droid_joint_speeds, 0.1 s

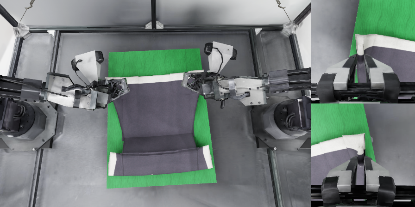R joints -4 -4 33 -32 62 112, 125 -162 132, 45 1 -89, -18 -98 -10, 12. L joints 0 -2 29 30 65 -118, 101 149 134, 46 -1 -89, 24 -96 13, 12. Camera -156 -7 799, 29 0 -96, 0 -100 0

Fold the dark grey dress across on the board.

[0.57, -0.04, 0.06, -0.59, 0.45, 0.68, 1.00, -0.55, 0.00, 0.02, 0.61, 0.46, -0.62, 1.00]
